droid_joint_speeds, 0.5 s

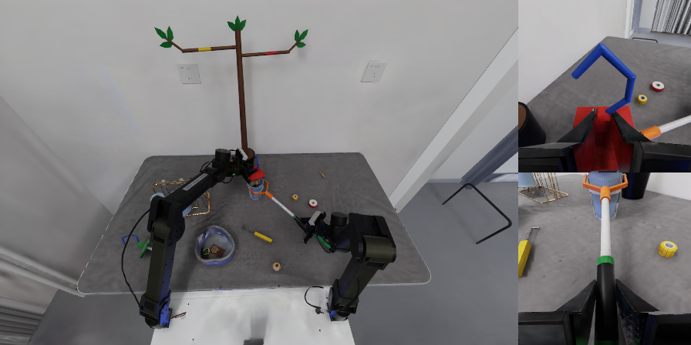R joints -10 97 23 38 -50 -30, 337 -234 46, 62 66 -42, 73 -69 -2, 20. L joints -23 126 108 -9 35 21, 531 -32 203, 43 -81 -40, -89 -45 -4, 16. Camera -125 -22 880, 68 -3 -73, -4 -100 1

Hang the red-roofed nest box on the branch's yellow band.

[-0.01, -0.01, 0.01, -0.04, -0.02, -0.02, 1.00, 0.00, 0.04, -0.16, 0.21, 0.00, 0.00, 1.00]
